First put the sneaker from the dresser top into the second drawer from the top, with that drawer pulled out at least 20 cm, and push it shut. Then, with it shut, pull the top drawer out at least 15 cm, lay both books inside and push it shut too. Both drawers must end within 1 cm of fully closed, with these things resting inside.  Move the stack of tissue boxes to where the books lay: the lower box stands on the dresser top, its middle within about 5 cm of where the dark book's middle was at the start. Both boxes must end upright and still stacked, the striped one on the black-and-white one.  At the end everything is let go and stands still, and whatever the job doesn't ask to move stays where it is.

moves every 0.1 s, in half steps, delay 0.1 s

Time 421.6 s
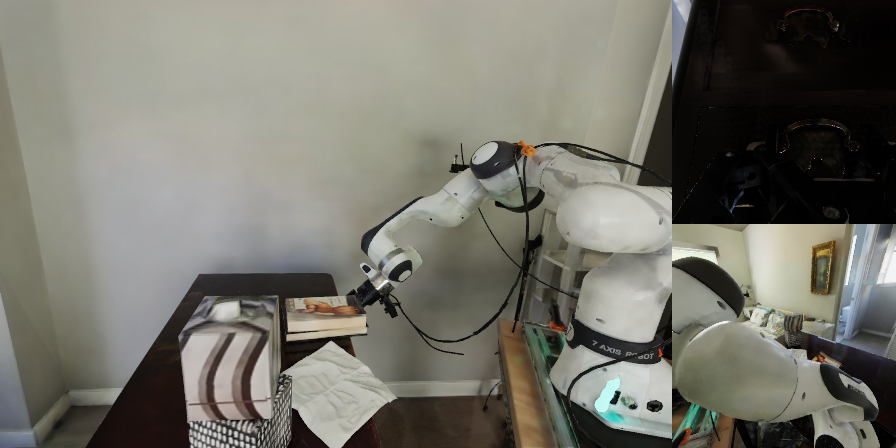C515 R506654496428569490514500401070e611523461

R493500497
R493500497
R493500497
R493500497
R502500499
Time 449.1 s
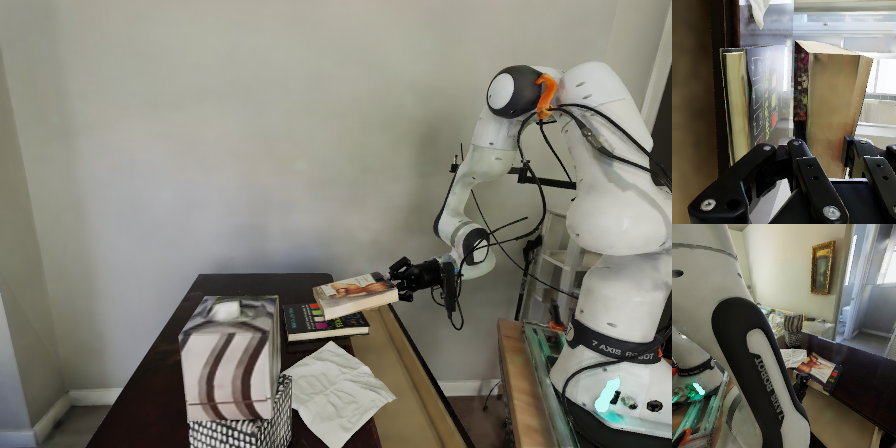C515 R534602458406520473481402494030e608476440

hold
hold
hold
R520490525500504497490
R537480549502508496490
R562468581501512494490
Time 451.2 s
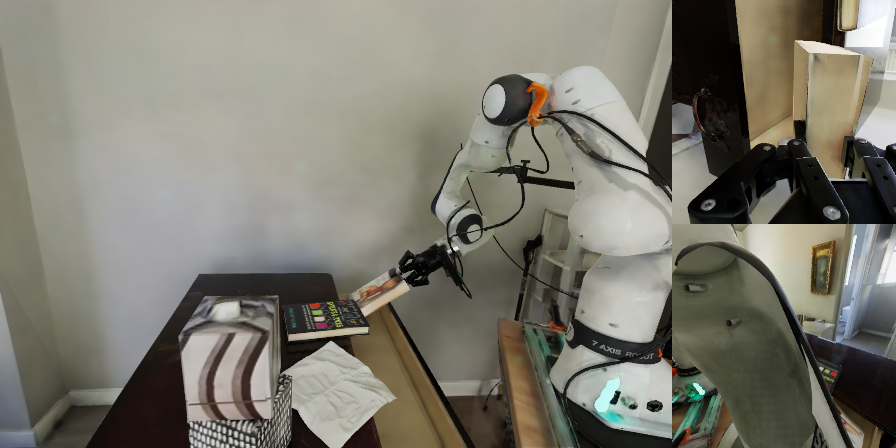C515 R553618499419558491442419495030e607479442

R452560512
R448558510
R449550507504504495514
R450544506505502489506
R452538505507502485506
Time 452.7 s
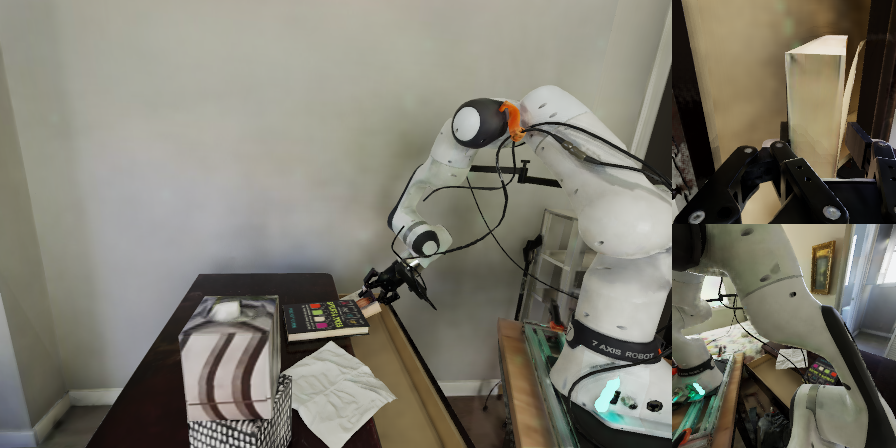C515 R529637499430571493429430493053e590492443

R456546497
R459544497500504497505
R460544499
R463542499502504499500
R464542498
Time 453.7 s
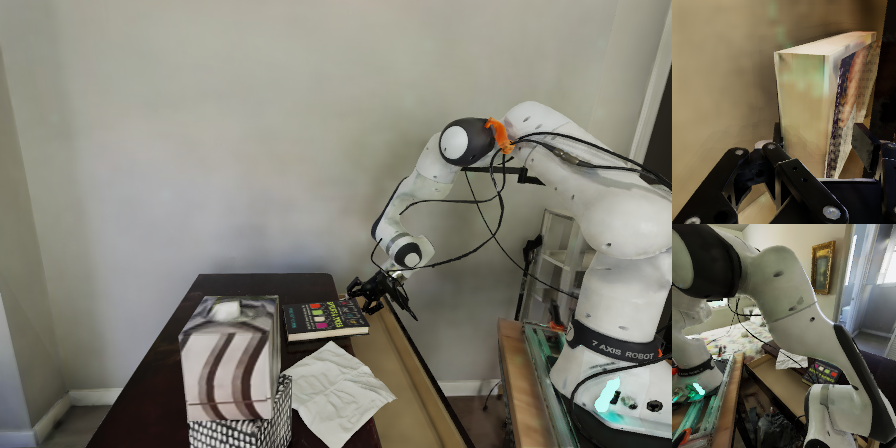C515 R516646499429570492430429494061e584502445

R485524496
R490518497
R495516496
R495514496
R497514495
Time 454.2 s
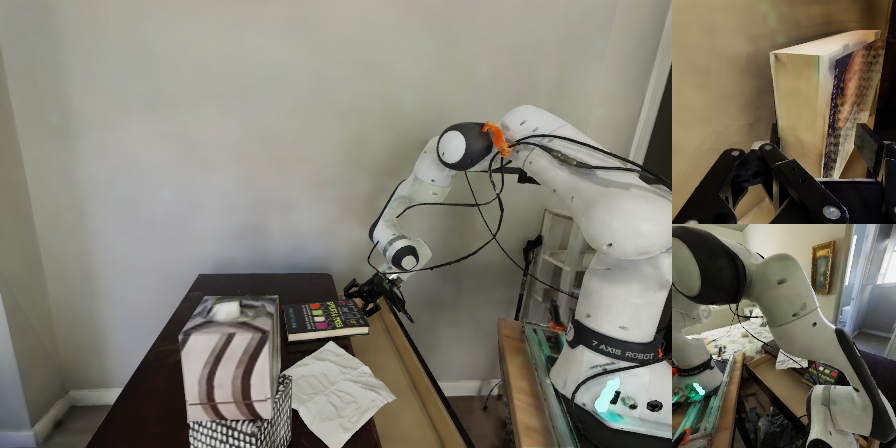C515 R513647499428569492431428494065e583505445

R498514494
R499510496
R499506498
hold
hold
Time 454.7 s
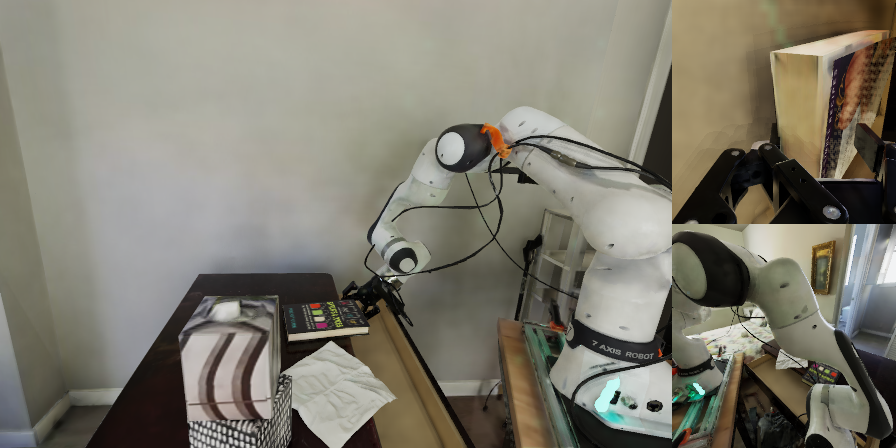C515 R513649498429570494430429495065e583505445

hold
hold
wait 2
R513500501502500489500
R524502500503500476500
R532502500501500467500
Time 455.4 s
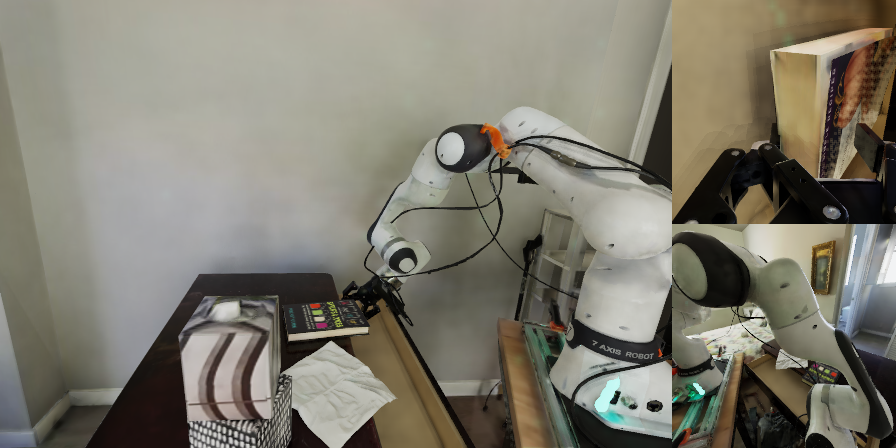C515 R514650499431572495428430494065e582505444

R534498496501498463500
R535490495499498467494
R538486495499498471494
R543476494498498477490
R547468491496500481495
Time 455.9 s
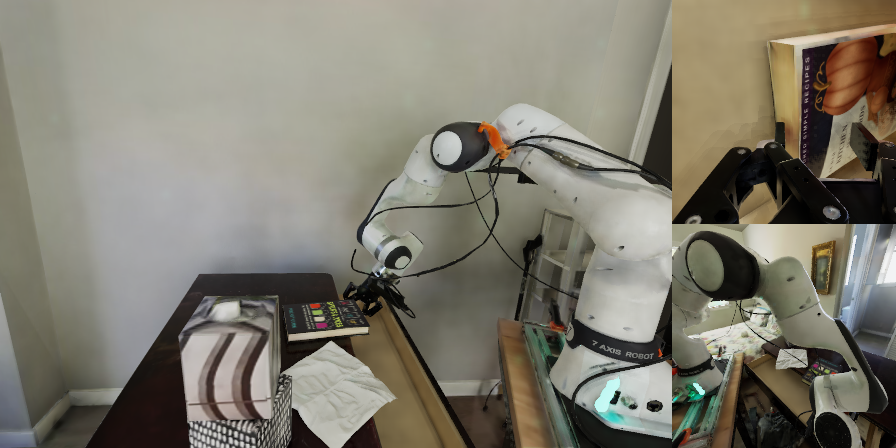C515 R517651500444583497417444492058e578504440

R546452489495500486492
R544438486496500491500
R543416484495498496495
R545398480494498502500
R554380476492498516500
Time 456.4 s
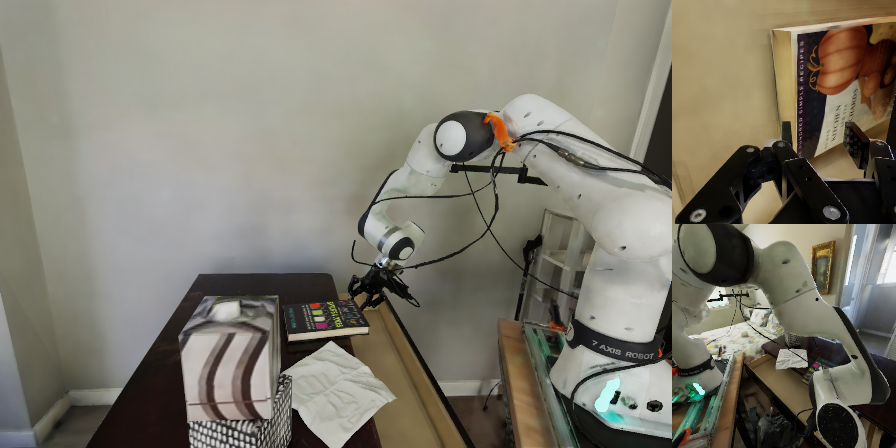C515 R521645502448585499415448492049e578498438

R565366474490496524500
R574364448488494538500
R575364423487490548500
R560392374488486552508
R546416336488484555508
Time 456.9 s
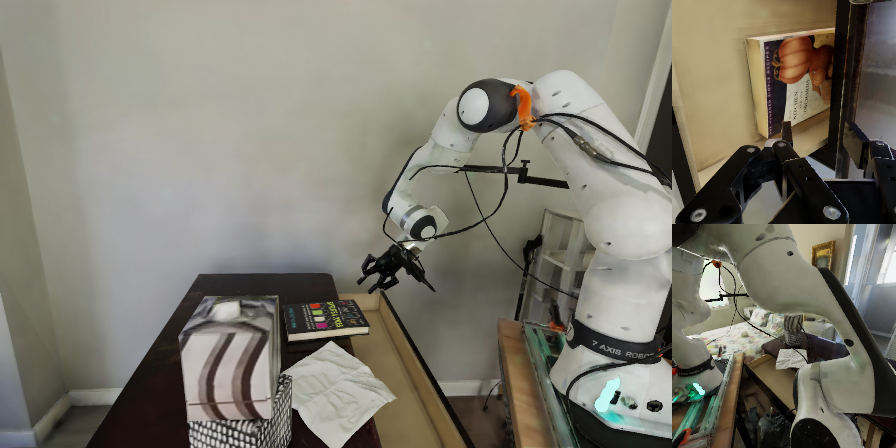C515 R528625501435576495425435493048e589483436

R527440309488482555511
R517452299488480555505
R509480322489480554510
R503502351489482554506
R496528407491488546507
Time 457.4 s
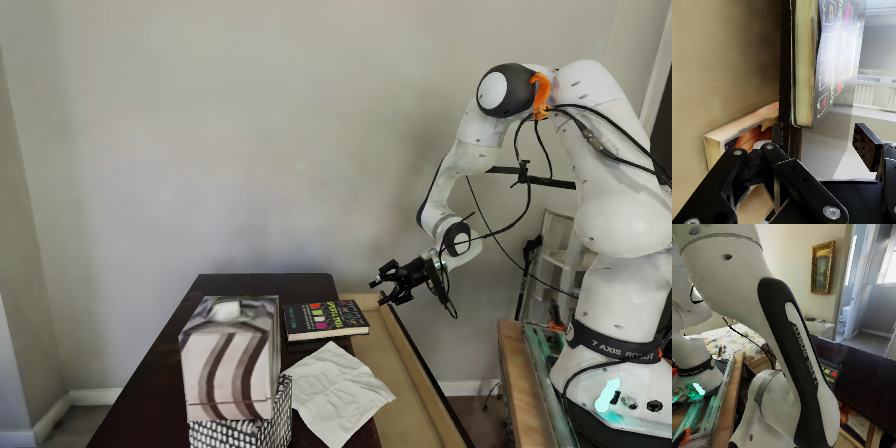C515 R533616468413545480456411490065e600477437

R490552451492490537500
R490546483493494525500
R490530497494496516500
R494510502495498511500
R497496500496498505500
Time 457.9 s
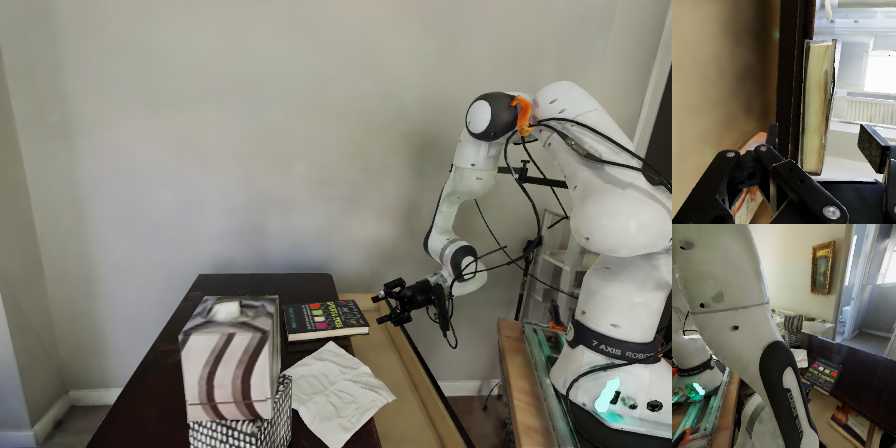C515 R532623459408529474472404491070e600488446

R499490498
R502488496
R504490495
R507492495
R507496493
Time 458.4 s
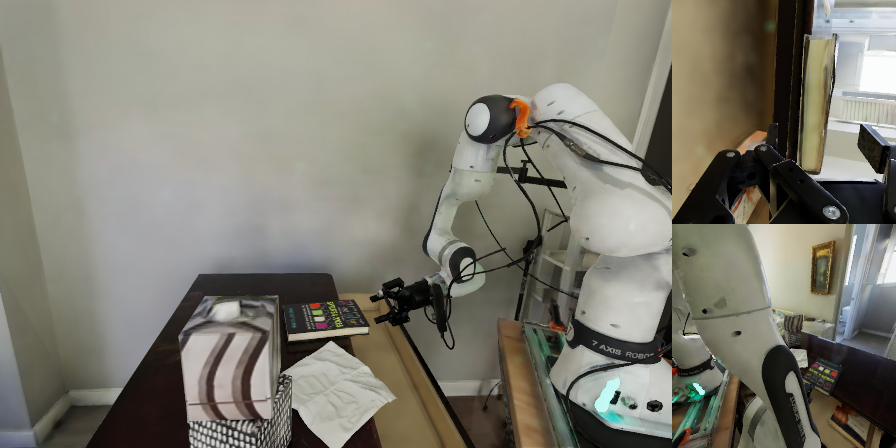C515 R531623460407527474474404491070e600489447

R507498493
R504498492
R501498494
R499498496
hold
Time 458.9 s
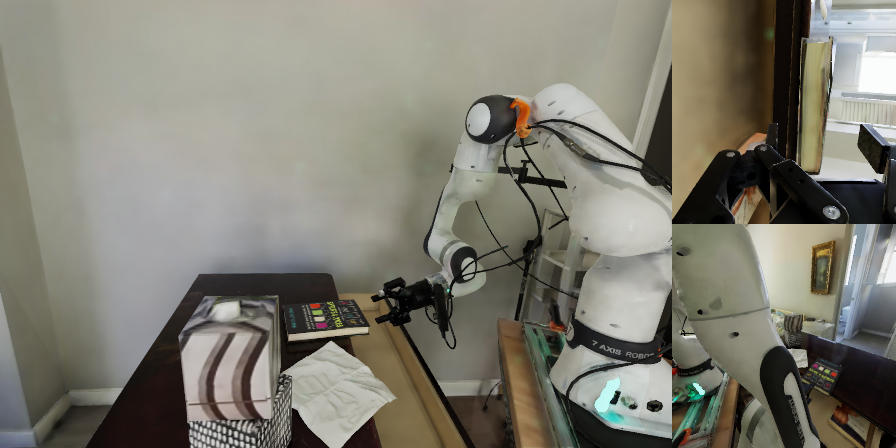C515 R532622460407527473474404492070e601489447

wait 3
R481504494
R460508489
R445512485
R435520487
R435526492
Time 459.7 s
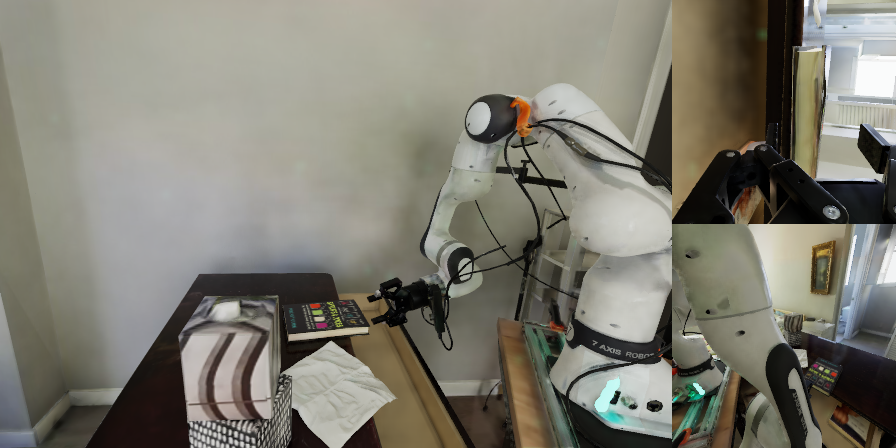C515 R528621457407525472476403493070e600489447

R436530496
R444532500
R452532505
R459532507
R461530508500506497500
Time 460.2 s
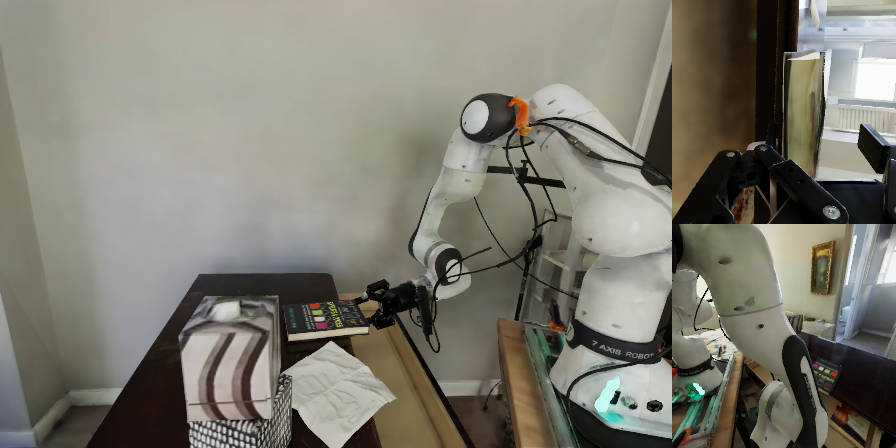C515 R519622453408525471476403492070e596490445

R471528511500506497500
R478528511
R484526512502504496500
R486526512502504496500
R486526512502504496460
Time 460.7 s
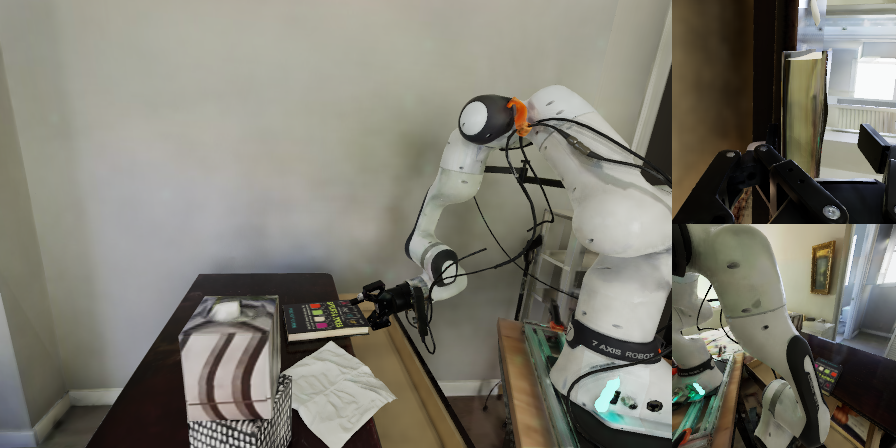C515 R516622453408525471476403492070e595491445

R486526512502504496460
R489522508500504497460
R492516506502502499460
R495508503500502500460
R498500504501500502460
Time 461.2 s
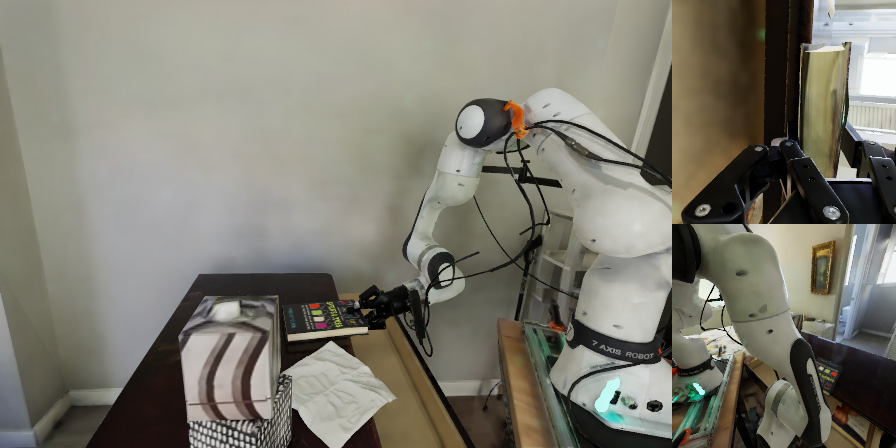C515 R515625454408527473474404493040e594492446

R500496503501500502464
R500496503503500500464
R501496502501500502465
R501496502
hold
hold
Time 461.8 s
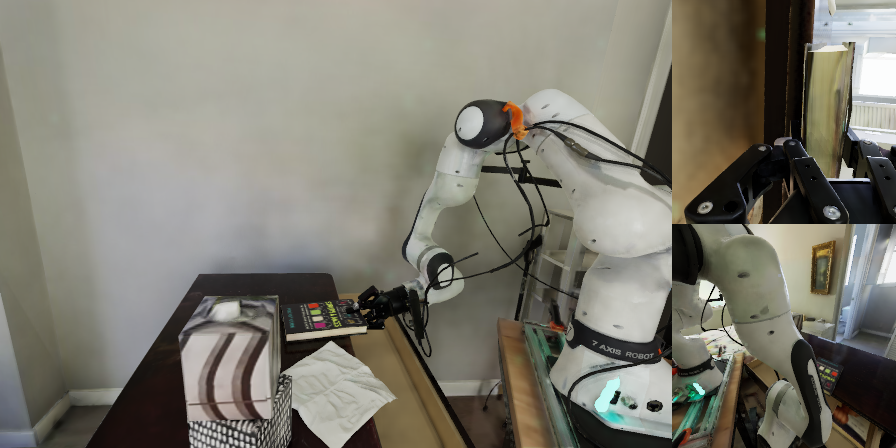C515 R514626454408527473475404492035e593493446

hold
R506480501
R508464501500500503490
R518442505499500506490
R528422505499500508490
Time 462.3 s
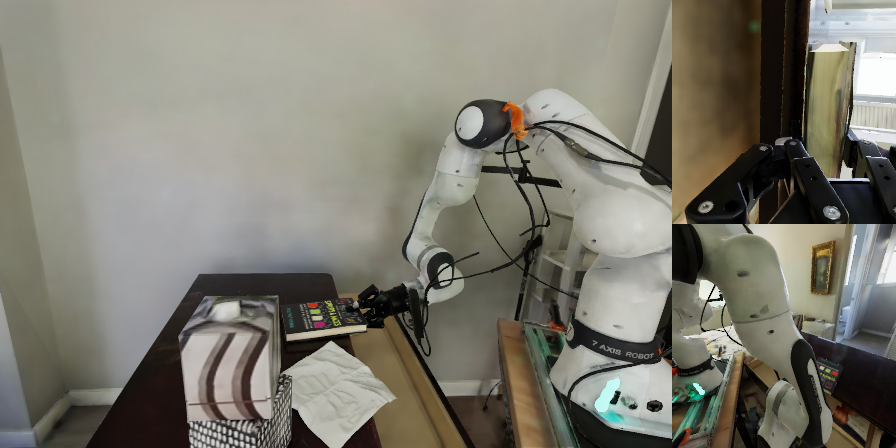C515 R514624455407525473476403492033e593492445

R538412502497500507467
R550408501497500507470
R547430497495498503472
R539446490495498503473
R523454484493496505473
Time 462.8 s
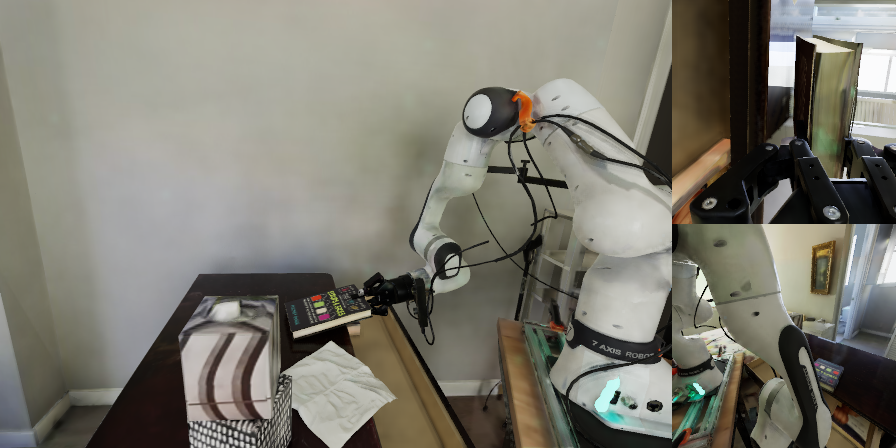C515 R518615458406523475479403491027e596486443

R512458479493494505473
R508460480493494505490
R508460480495494506490
R507462485495496506490
R504470492496498505490
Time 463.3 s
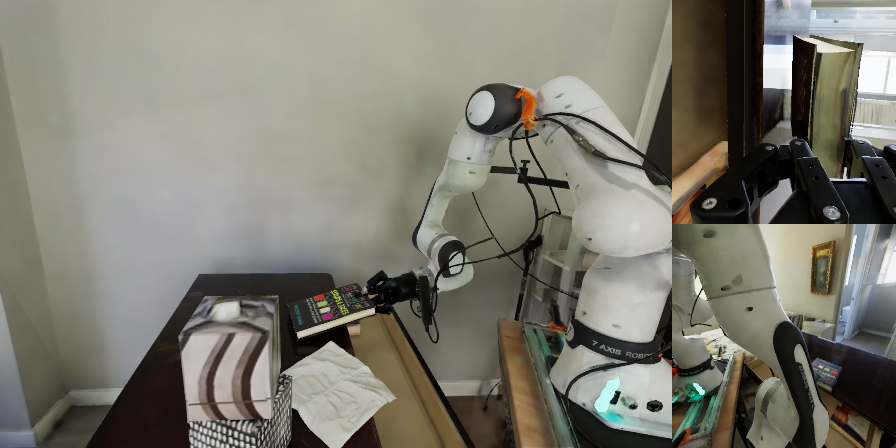C515 R519613457406522473480402492027e598484443

R503480498
R500492500
hold
R497504500
R497506500
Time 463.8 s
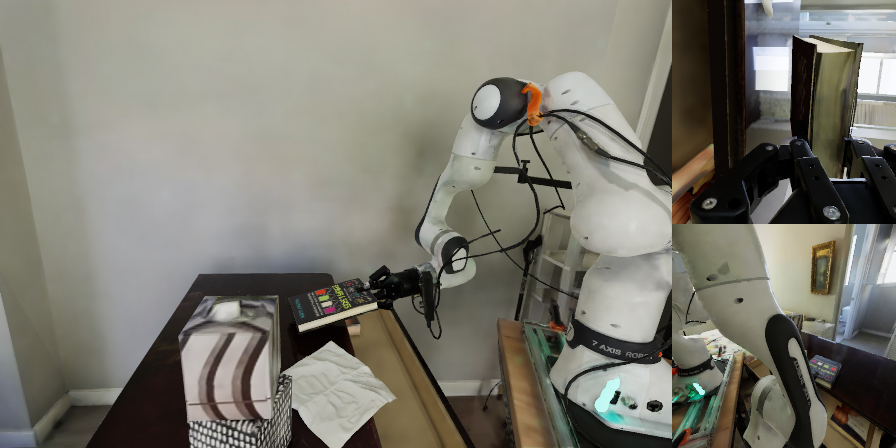C515 R520609456406520473481402494027e600482442

R498506501
R498506501
R498506501
R498506501
R498506501
R498506501
R498506501
R497506502
R497504502
R498504504
R498502504
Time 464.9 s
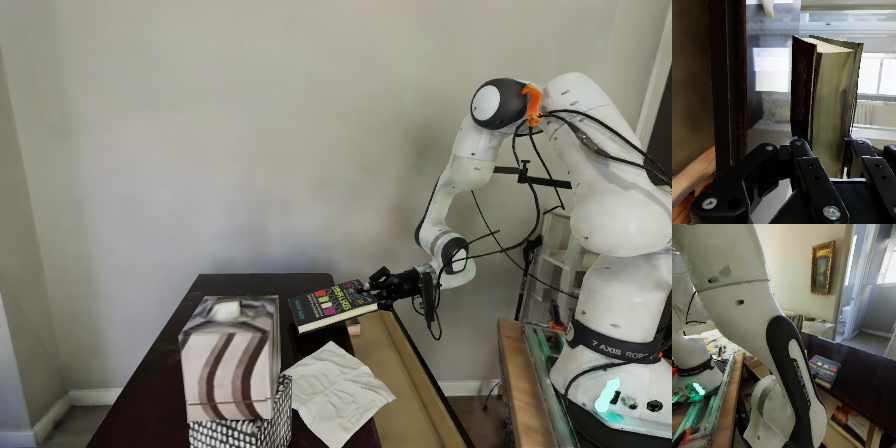C515 R520609456406520473481402494027e600482442

R498502504
hold
hold
hold
hold
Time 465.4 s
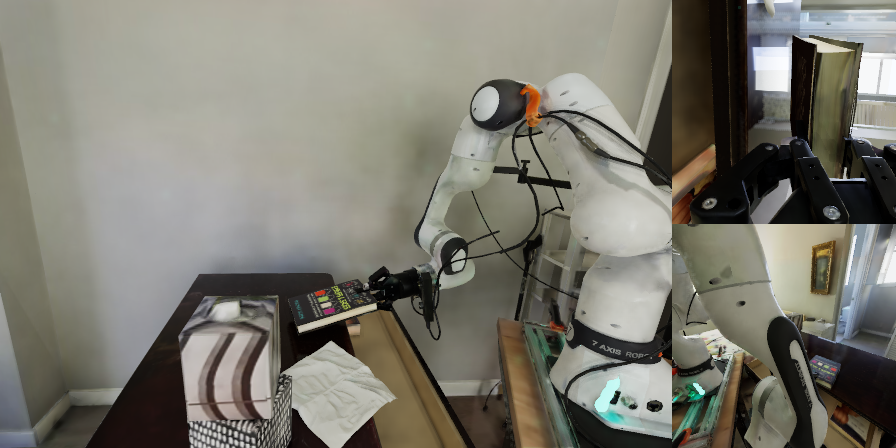C515 R520610456406520473481402494027e600482442

R532490500500504497490
R564480501502506496490
R606468501501510494490
R639450500503512493490
R657440497503516490490
R665436494505518489490
R663448488506518484490
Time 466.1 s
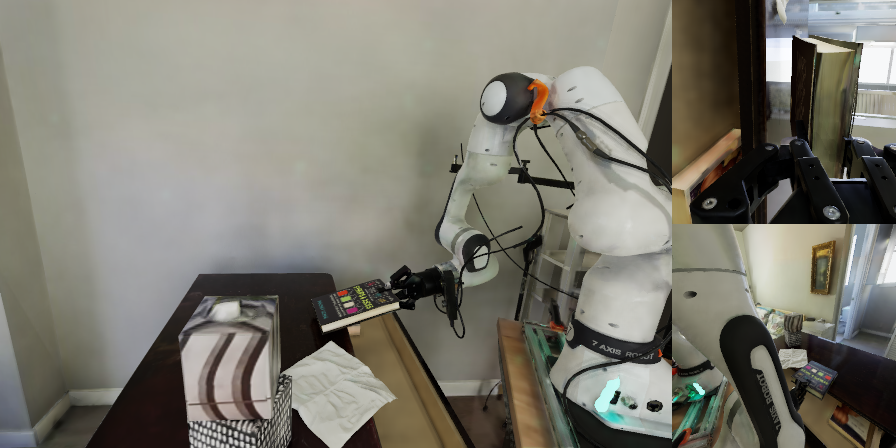C515 R539609458405525479476403495027e607477441

R658460481505518479490
R623498479507516468490
R590534478509514457490
R533558477509506454490
R486568480508502455490
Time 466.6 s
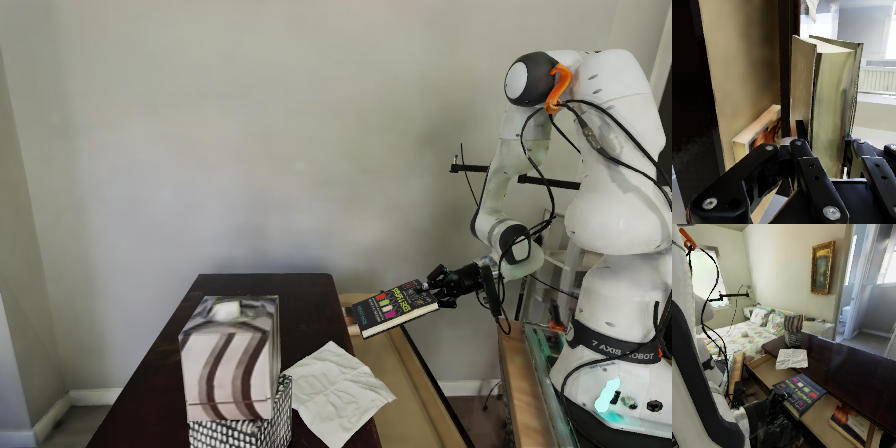C515 R564610458409541489459409496027e615468434

R456562482505500469490
R445556485505500482490
R449554490503502490490
R457558501503502493490
R460562506503502493490
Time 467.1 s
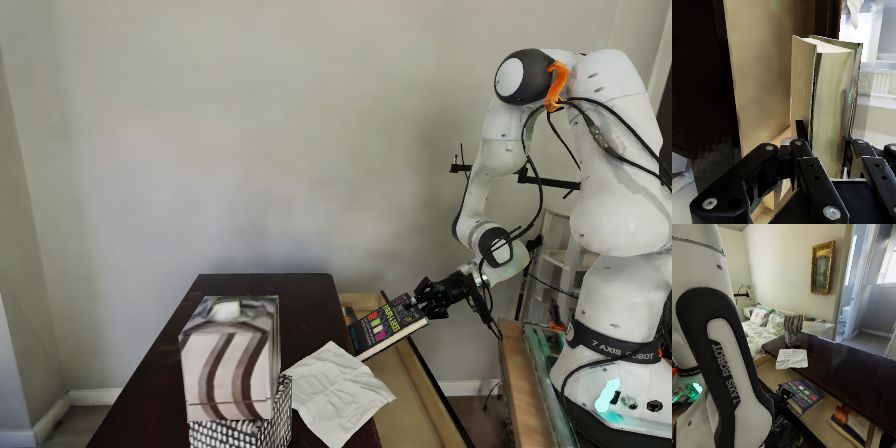C515 R555620454416553490447415495027e607470433

R459562507504502495490
R457558506505502489490
R458554503506502484490
R458546500505502479514
R458540500505500477506
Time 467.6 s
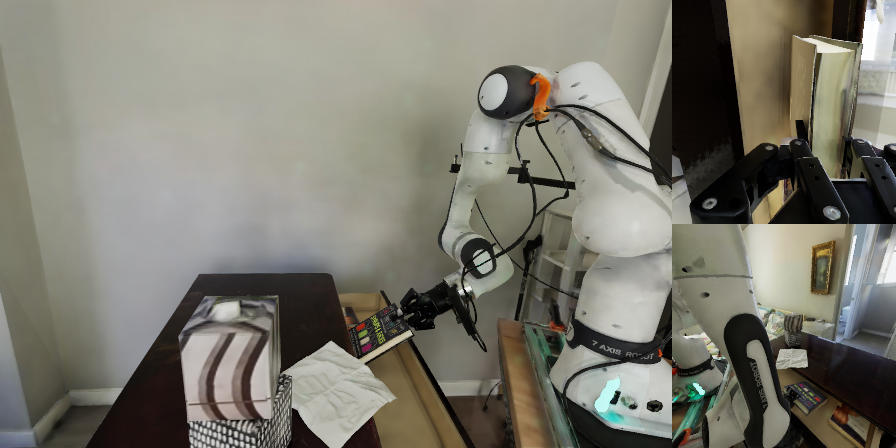C515 R547628454417554491446416495027e602476438

R461536500504500475506
R464540498503502473500
R465542495501502477511
R464544494499502478511
R467548494499502478510
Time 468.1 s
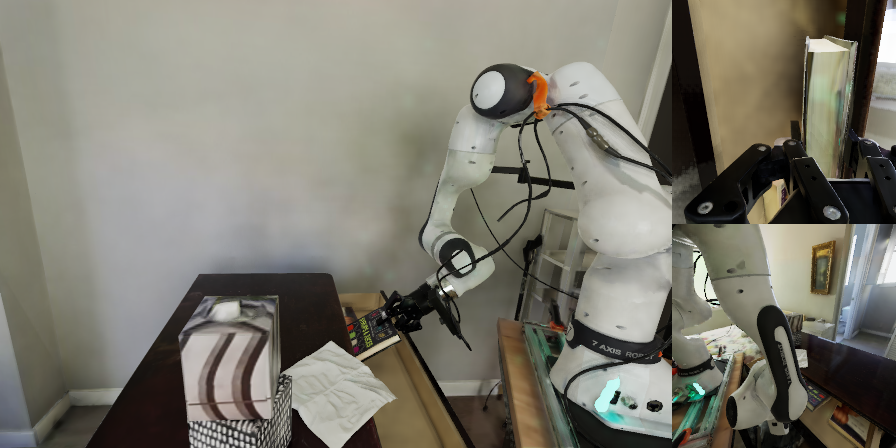C515 R537632454422562492438422492040e594477435

R466550497501504480500
R465550495502504482500
R467550494500504483500
R469550495498502484505
R470552496500502486505
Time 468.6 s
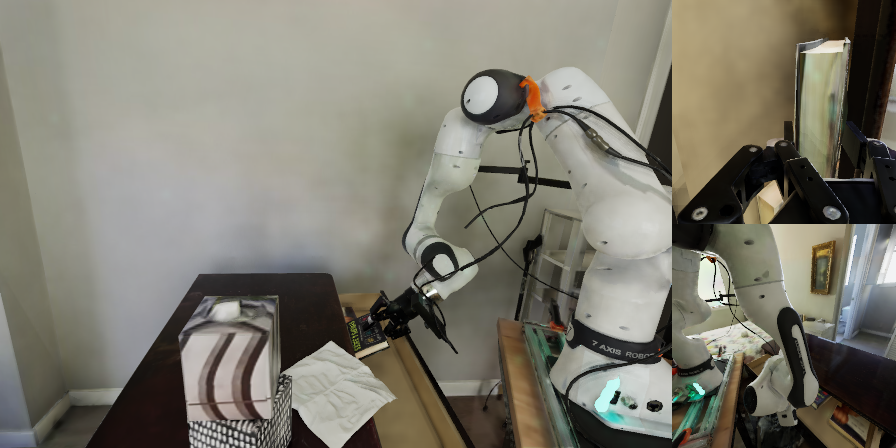C515 R529638453426567492434426492046e588481434

R474552498501504487506
R476552497499504488500
R479550495500504490500
R482550495501502492500
R486548498501502492506
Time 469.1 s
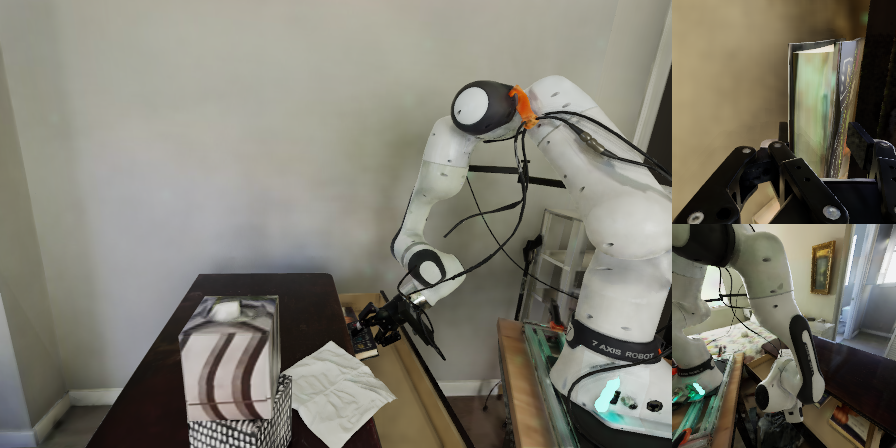C515 R522643452427567492433426492054e584486435

R486546498501502492506
R494538499503502490505
R502530499503502490500
R506522498503500490500
R510518497503500490500
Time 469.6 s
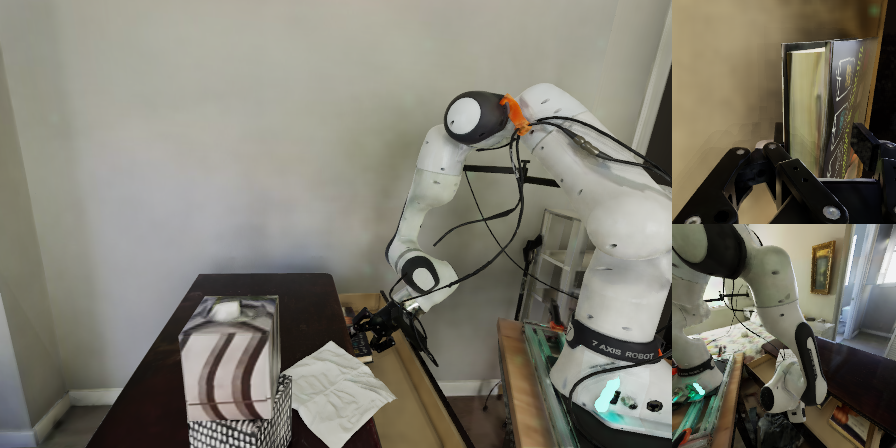C515 R518647452426567492433426493060e581491436

R510516497503500490500
R512516496503500490500
R512514496501500492500
R509510496501500494500
R506506498
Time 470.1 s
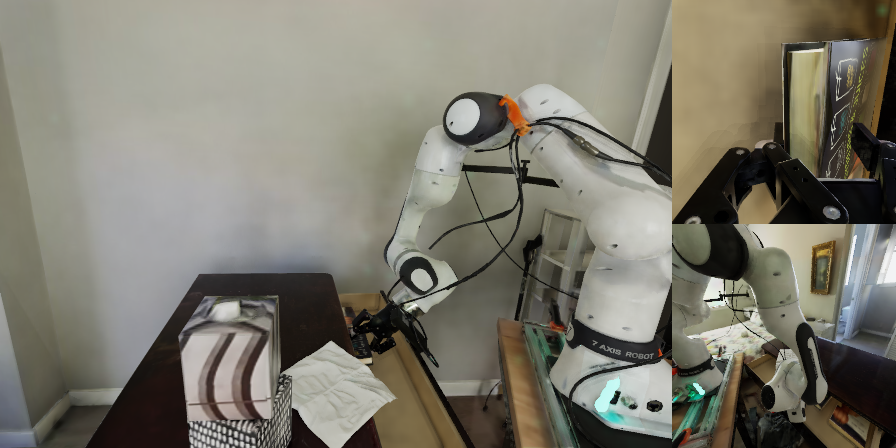C515 R519649452428569492431428493060e580491436

R503502500
hold
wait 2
R511500502501502487500
R522500504502502474500
R528500502504502468500
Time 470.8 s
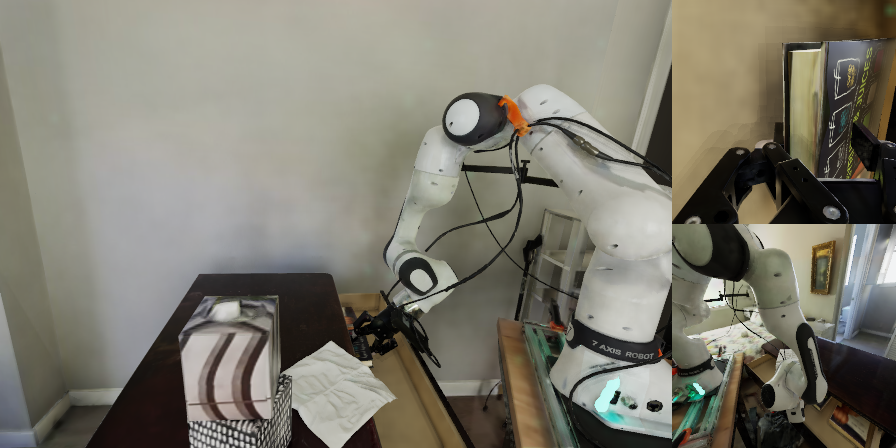C515 R521651452431572493428431492060e580492435

R527494500503502466500
R526486502502502472495
R527482503499502478495
R528470505500502483493
R531462502498500487500
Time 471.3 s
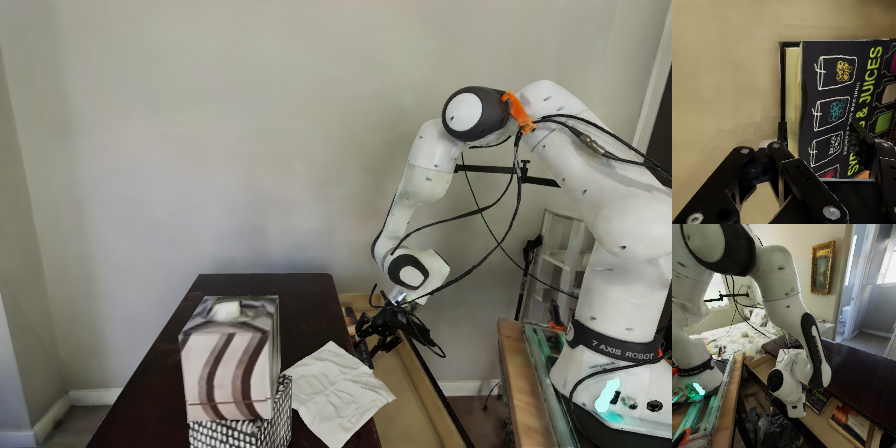C515 R526651453446584496416446491055e577489431

R529444499497500492495
R528430495
R533406491496498505500
R539390492495498511500
R554370494493498522500
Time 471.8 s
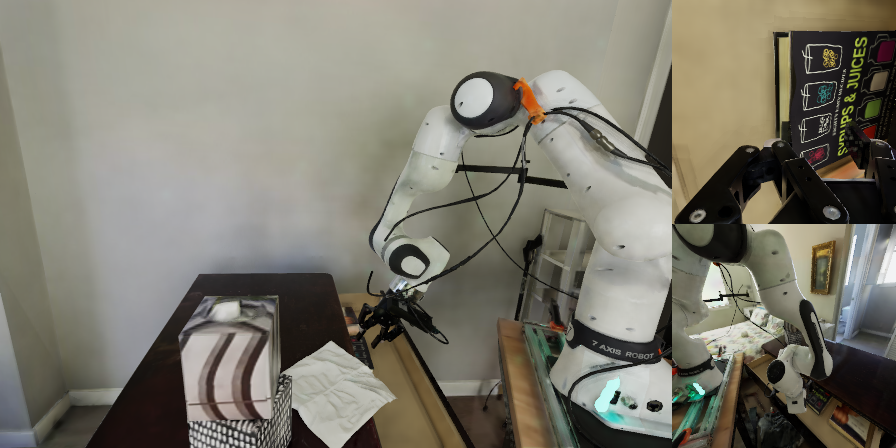C515 R528643455449586497414449491050e581482428

R565354495491500533500
R591370504491500536490
R611392512491498533490
R632440527493496522475
R640480536492496513483
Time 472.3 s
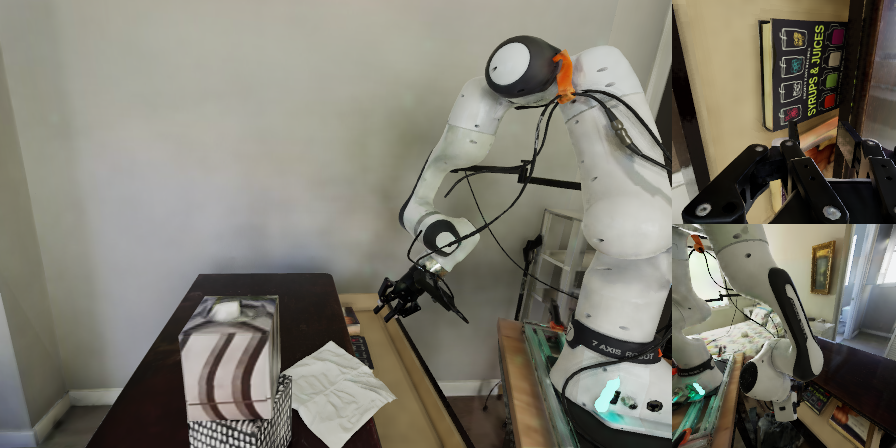C515 R540624460437577496423436491038e596468425

R635516542493494507467
R627540545493492505477
R601568539495492503481
R575592537494490502490e493580583
R541618530494490502500e476602591
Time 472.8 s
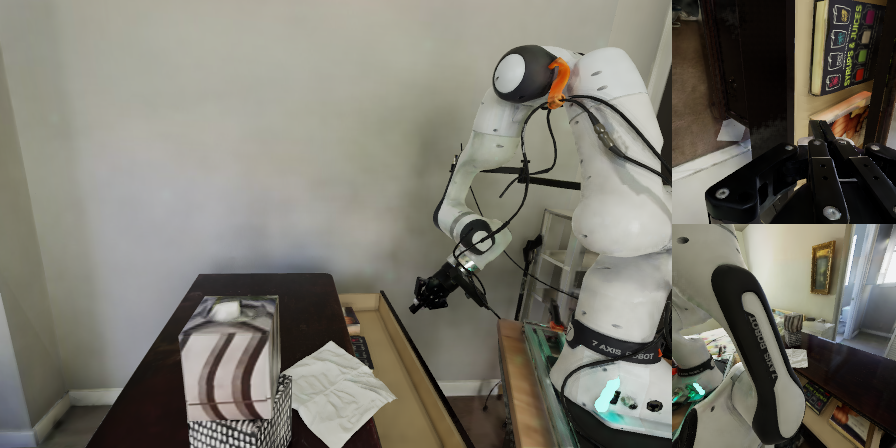C515 R564627471434575495425434491002e605470432

R517634525494490502500
R499632516494490502500
R490622514496492501500
R477586509497496502500
R463554504
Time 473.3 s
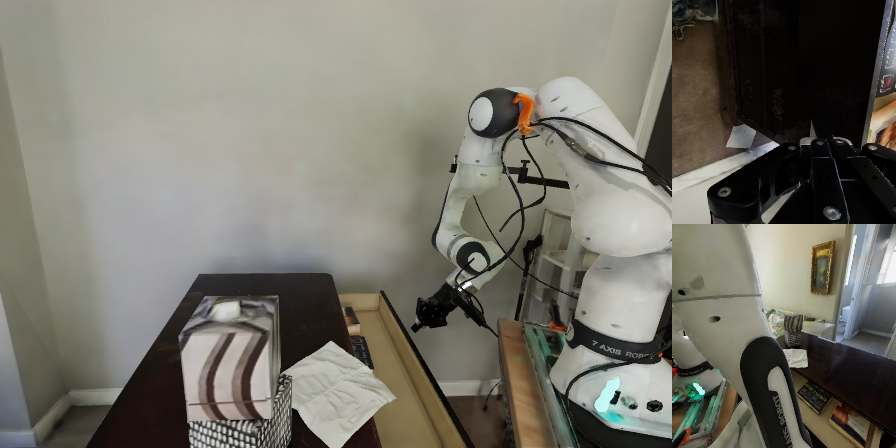C515 R567647475435576491425435489000e601486445

R462526498
R465510495
R473504492
R477504492
R462506488497500502500
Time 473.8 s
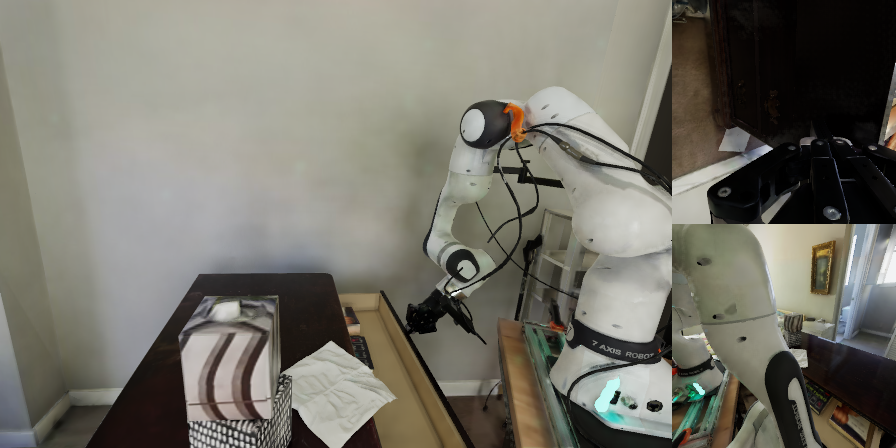C515 R560651476434575491426433488000e598491447

R440506484496500508500
R407504480495500513500
R379504475494498519500
R361504473493498522500
R353504472495498523500
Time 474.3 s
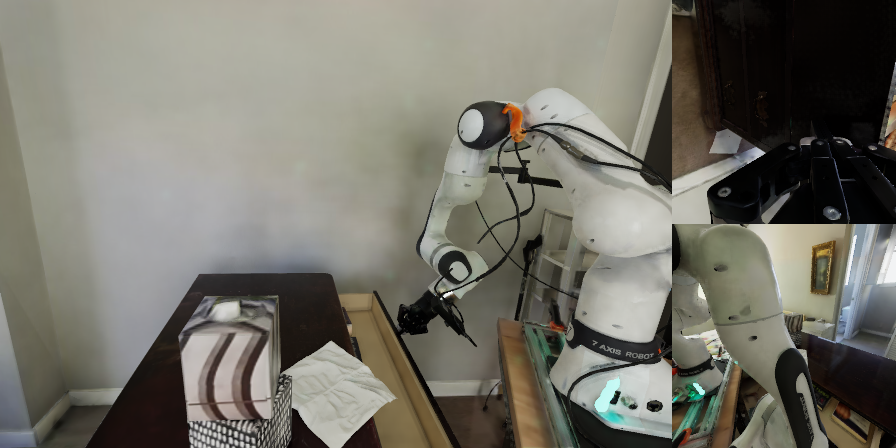C515 R553652475432573491428432489000e596492447

R353502472493498525500
R358502473493498525500
R377502474493498522500
R392502479494500519500
R414504482495500513500
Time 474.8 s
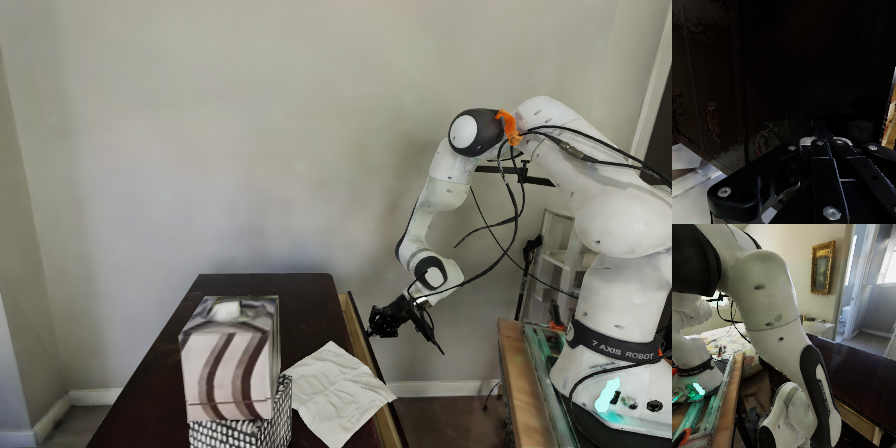C515 R527652471424564490437423489000e590498446

R431504485495500511500
R445504488495500506500
R453504489496500505500
R461504490
R466504490
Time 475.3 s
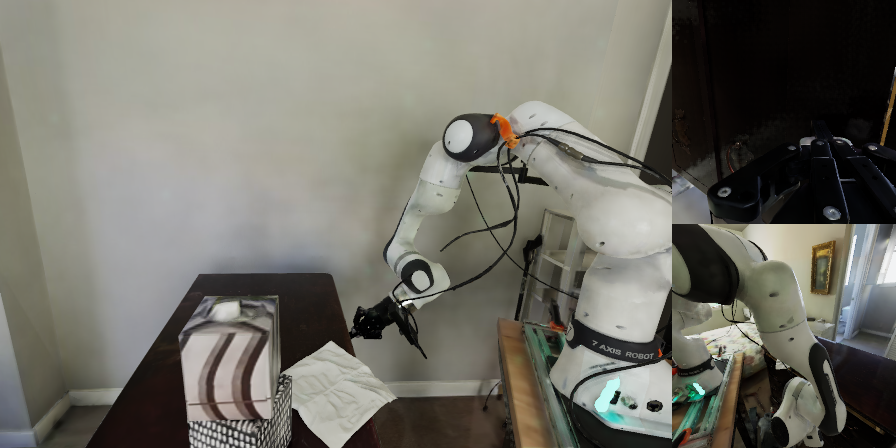C515 R516651469421560489440420489000e586501446

R466504490
R466504490
R466504490
R464504491
R471504491493502500500
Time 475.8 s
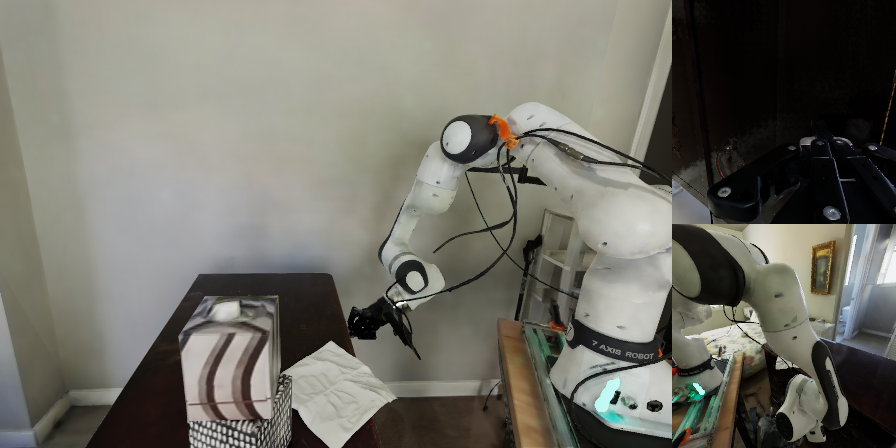C515 R511651468421560489441420488000e585502445

R477504492493502500500
R485504493
R488504494
R488504494
R488504494
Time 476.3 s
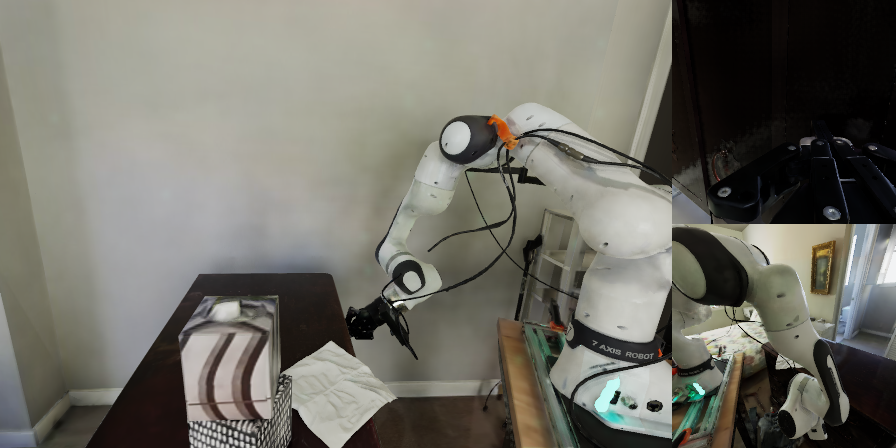C515 R509652468421560489441420489000e584503445

R488504494
R488504494
R519492492490486493500
R548478488484474484500
R576456476478460472514
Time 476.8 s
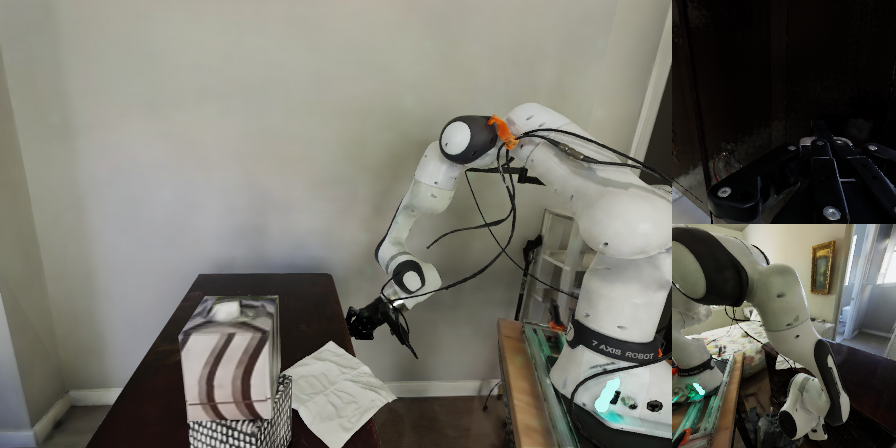C515 R510651467422561486440421490000e584502444

R599432470475454464505
R595400437477450453506
R587378402480446443500
R578362371489448436507
R572354356500450434500
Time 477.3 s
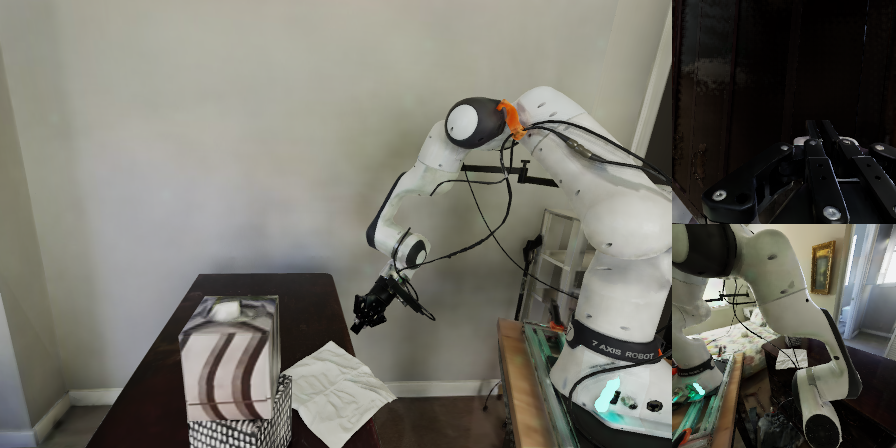C515 R521640462447573457427435479009e584490437

R574354348510454434507
R579358349519456437500
R581372347532460441507
R579386349541464447500
R569406341549468458508
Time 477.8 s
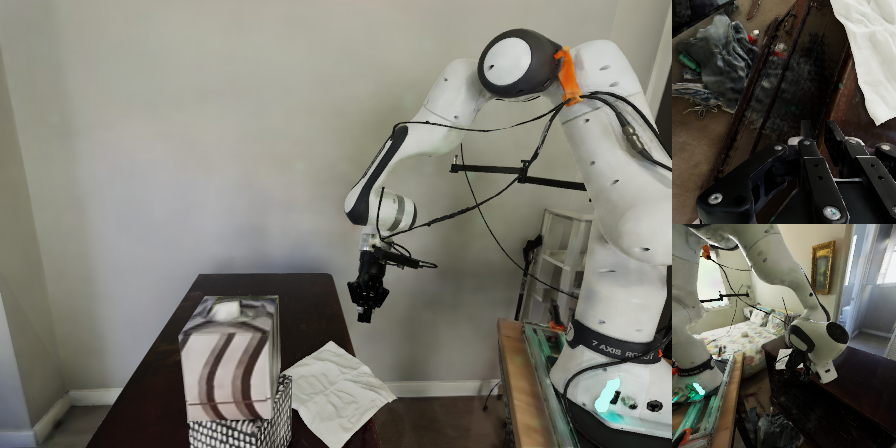C515 R525616436493590456420469449019e584467410

R561420337556468468500
R551440337556470482507
R542454338557472494500
R533468342553474506507
R525476345551474513500
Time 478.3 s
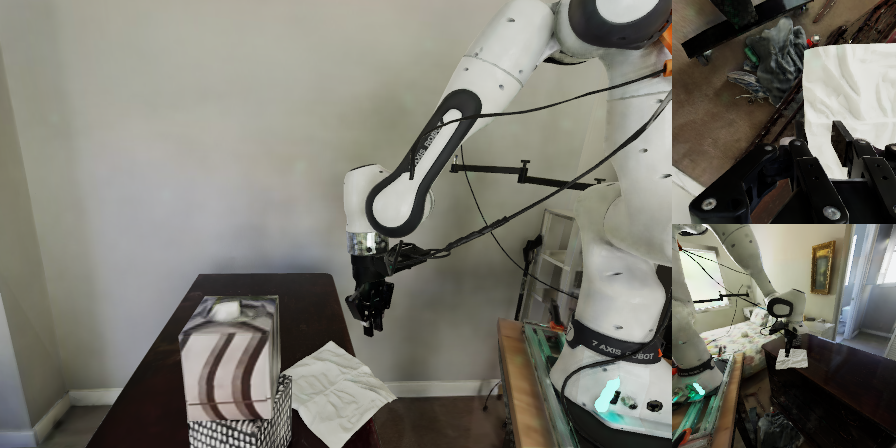C515 R526604407514598487430500429028e596455390

R519480347544474520507
R513482351540474526500
R501486355534470535508
R488490359529468541500
R465502371520466542507
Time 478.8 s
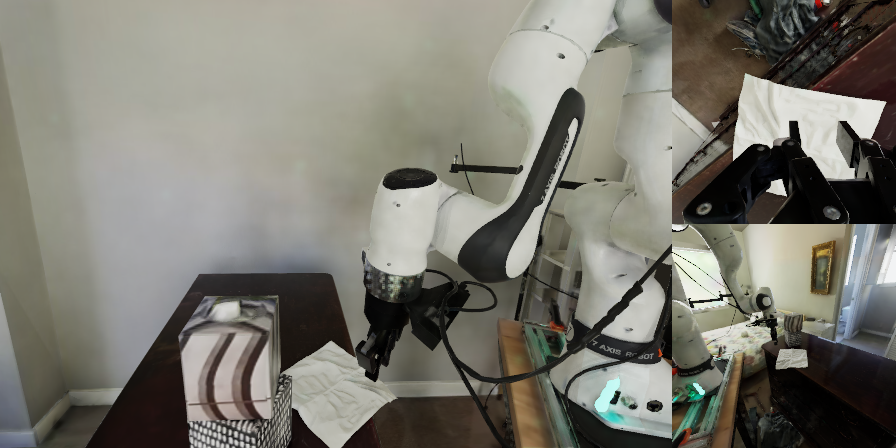C515 R524600369495598519445513417039e602452379

R443514378514466541500
R409536413505466535507
R378556439498468531500
R382564471496474522500
R394566492497480517500
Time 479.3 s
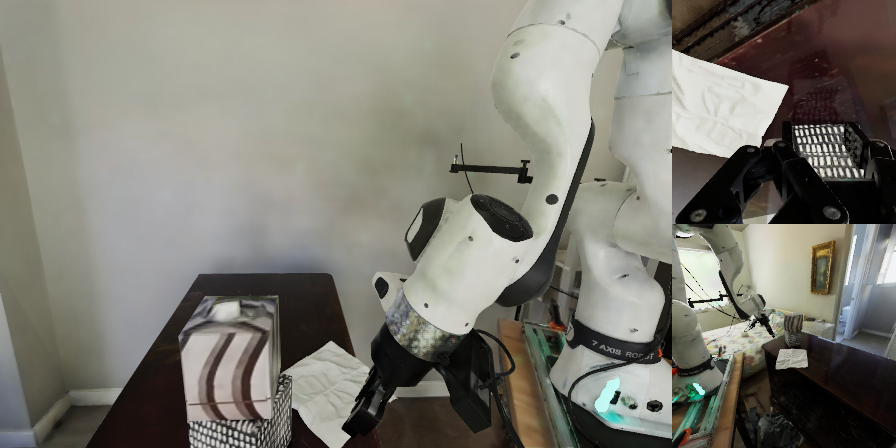C515 R511601345464592518463503407049e596455374

R430552505501488509500
R460536509503492505500
R482520513
R492510516
R497506520
